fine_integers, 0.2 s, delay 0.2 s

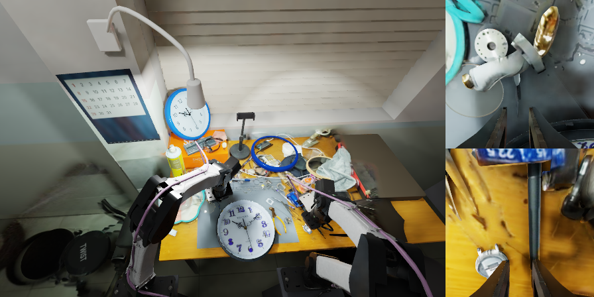R 190 -357 39, 13 -16 -98, 30 -93 19, 17. L 305 24 56, 11 3 -99, 25 -97 0, 17. Camera -66 27 822, 65 -4 -76, -6 -100 0
19021,-35724,3851,29228,4754,1616,1680,30515,2373,5581,-30946,-3887,-1767,1696

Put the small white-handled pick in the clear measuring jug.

20303,-36343,4404,28967,4671,2222,1693,30413,2654,5092,-30885,-4150,-1612,1679
